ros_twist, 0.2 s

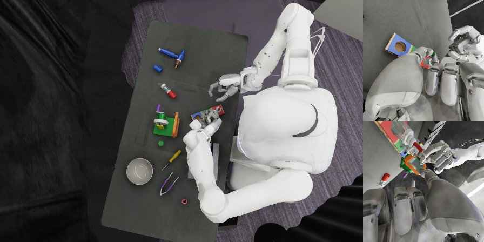R 282 -166 128, 48 72 -51, -83 55 0, 29, tips -51 -70 198, -49 -107 196, -28 -72 101, -7 -73 95, 13 -82 86. L 301 -98 103, 25 -91 -33, -95 -30 11, 4, tips -42 83 189, -43 95 189, -26 75 101, -7 77 96, 12 80 85. Camera 393 244 1402, 3 -20 -98, -99 -14 0

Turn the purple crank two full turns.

right_twist: {linear: {x: 0.000, y: 0.000, z: 0.000}, angular: {x: 0.00, y: 0.00, z: 0.00}}
right_gripper: {position: 0.032}
right_thumb: {thumb_x: 0.000, thumb_y: 0.000, thumb_z: 0.000}
right_index: {index_x: 0.000, index_y: 0.000, index_z: 0.000}
right_middle: {middle_x: 0.000, middle_y: 0.000, middle_z: 0.000}
right_ring: {ring_x: 0.000, ring_y: 0.000, ring_z: 0.000}
right_little: {little_x: 0.000, little_y: 0.000, little_z: 0.000}
left_twist: {linear: {x: 0.000, y: 0.002, z: -0.023}, angular: {x: 0.00, y: 0.00, z: 0.00}}
left_gripper: {position: 0.000}
left_thumb: {thumb_x: 0.000, thumb_y: 0.000, thumb_z: 0.000}
left_index: {index_x: 0.000, index_y: 0.000, index_z: 0.000}
left_middle: {middle_x: 0.000, middle_y: 0.000, middle_z: 0.000}
left_ring: {ring_x: 0.000, ring_y: 0.000, ring_z: 0.000}
left_little: {little_x: 0.000, little_y: 0.000, little_z: 0.000}
